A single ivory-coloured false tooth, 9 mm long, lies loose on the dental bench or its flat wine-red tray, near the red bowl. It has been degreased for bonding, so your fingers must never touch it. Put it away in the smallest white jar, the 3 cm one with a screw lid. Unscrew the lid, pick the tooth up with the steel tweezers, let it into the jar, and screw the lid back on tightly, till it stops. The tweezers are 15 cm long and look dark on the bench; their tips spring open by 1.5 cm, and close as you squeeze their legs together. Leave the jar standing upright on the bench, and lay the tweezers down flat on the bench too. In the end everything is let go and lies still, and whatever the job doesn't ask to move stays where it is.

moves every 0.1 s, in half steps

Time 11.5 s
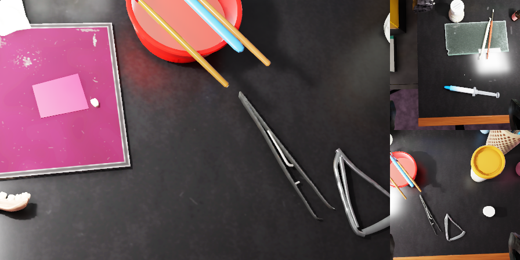C562 R579602334493587548599501512098 L405606306495590544599498515099

R510516501496512502500 L516526497508510501500
R520532501490524505500 L532550494516520499500
R522532502490526505500 L537544489516524499500
R528532506492532505492 L549538488522530498492
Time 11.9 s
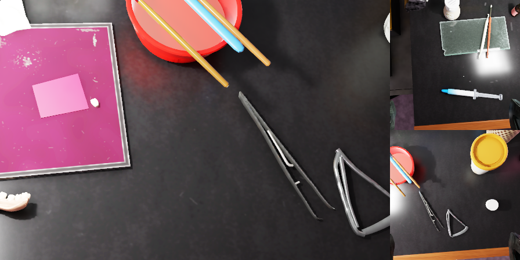C562 R580607334494590544600504505096 L407615305497587549600498509097

R534538506490538505492 L555544494526536498492
R530534504492534503500 L551542492520532497500
R532536504490536505500 L555544490522534498500
R534538504490540505500 L557548494526536498500
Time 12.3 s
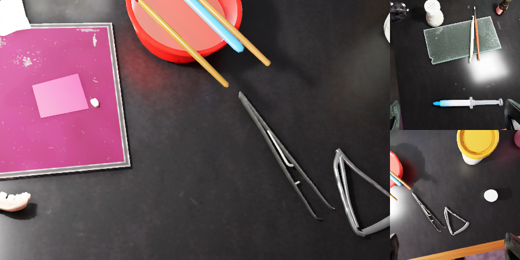C562 R584613334498592539599507490091 L413624304504581558600498496091

R532532506490536503500 L553540492520534497500
R534536504490538503492 L559538494522536498492
R538540505490540505492 L564540499526538498492
R532534502492536503500 L559534494520534497500
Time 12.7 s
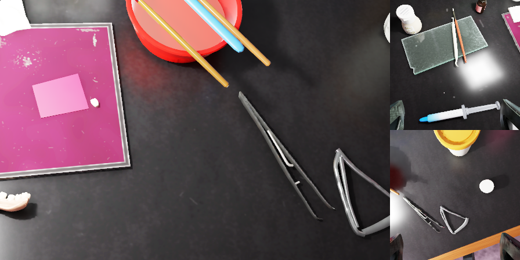C562 R588619334501595532596508473083 L421634303514575565598499480084

R532538504490536503500 L564530497520534495500
R534538504490540503500 L572530503525536494500
R532534504490534503500 L564524497521532493500
R532536502490536503492 L570520497517532489493
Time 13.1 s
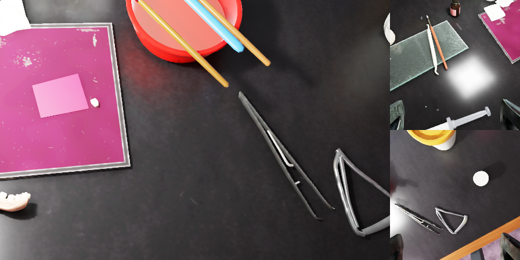C562 R591625334503597525590508458081 L429640303525567570594500466082

R534536502490538503492 L580516504519534487493
R532534502490536503500 L576516501515530487500
R532536502490536503495 L580514500513528483500
R534538504490536503495 L586508506515528481500
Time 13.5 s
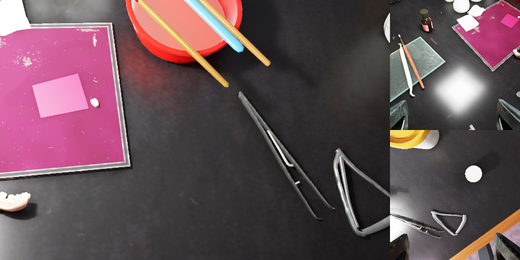C562 R595631335504598518582507444072 L441644305539558571587501451077

R532536502490534501500 L582508502513526483500
R532538502490536501500 L582512500509526483493
R534540502490538501500 L584514504509528483493
R534536502490536501500 L578516502505526484500
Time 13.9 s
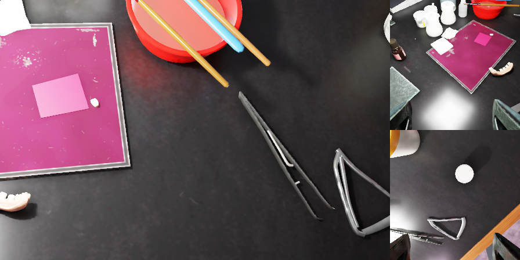C562 R599637335504599511572505431071 L454645307554547570579502439070

R530540500488536503492 L580520500505526484500
R530540502488538503492 L586518500507528482500
R528538502490536501500 L578516500507526484500
R527554508494536502500 L577522496503528486494
